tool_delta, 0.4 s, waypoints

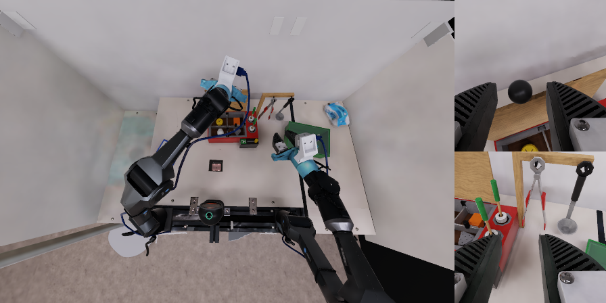R 226 503 216, -23 42 88, 97 0 26, 34. L 6 451 402, 14 62 77, 94 15 -30, 45. Camera 691, 1 96 28, 100 -1 0

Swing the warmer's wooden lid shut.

R500500500500500500501 L503500501498502500475
